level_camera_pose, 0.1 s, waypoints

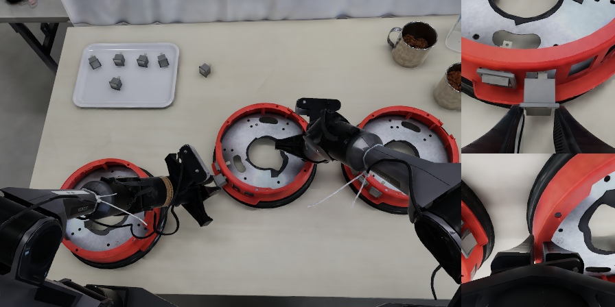R 125 790 330, 3 96 27, -99 0 11, 8. L -93 799 262, 58 75 32, 49 0 -87, 24. Camera 853, -6 92 39, 100 7 0
R531698333503596527401500511008 L477700315558575532549500413024

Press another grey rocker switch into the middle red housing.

R531700331504597523401502511000 L477700316558575532549500413017
